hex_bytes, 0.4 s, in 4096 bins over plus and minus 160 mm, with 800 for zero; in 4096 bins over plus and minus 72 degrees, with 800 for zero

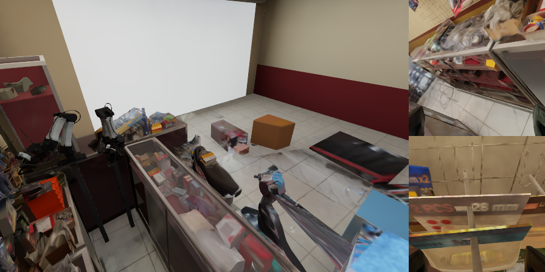R -1262 861 1024, -75 43 -51, -56 0 83, 77. L -693 896 1143, -7 25 -97, -77 60 21, 89. Camera 1142, 0 50 87, 100 0 0

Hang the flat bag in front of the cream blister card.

80C7FB7FD7FE7FC80037680080080080080080016A
